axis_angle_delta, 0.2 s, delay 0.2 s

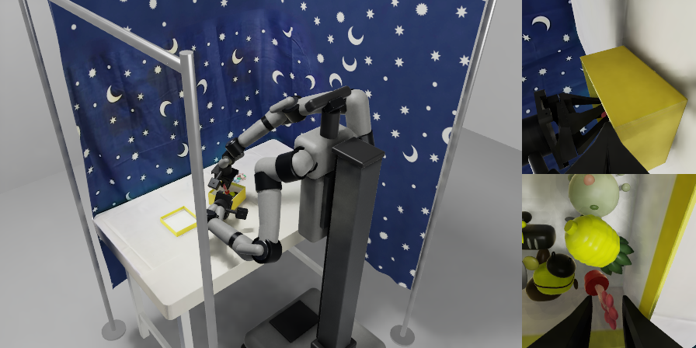R 469 84 46, 15 -9 -98, 91 40 11, 24. L 362 147 68, 53 -78 -32, -2 37 -93, 0. Camera -893 1037 1241, 63 -53 -56, -65 -76 0

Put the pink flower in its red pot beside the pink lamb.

right position: -0.3 0.3 -0.2; rotation: 0.56 0.60 0.57 0.9; gripper: 1.0
left position: 0.0 0.1 -0.8; rotation: 0.53 0.62 0.58 1.7
